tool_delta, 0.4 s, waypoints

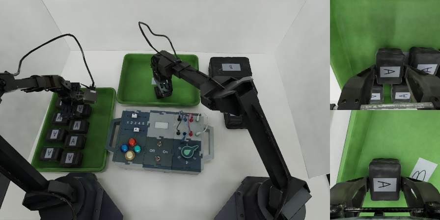R -28 717 453, 0 100 -1, -31 1 95, 53. L -379 709 356, -1 100 2, -1 2 -100, 53. Camera 746, -2 90 44, 100 2 0

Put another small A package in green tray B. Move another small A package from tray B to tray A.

R506501499499500498482 L500507504498501499482
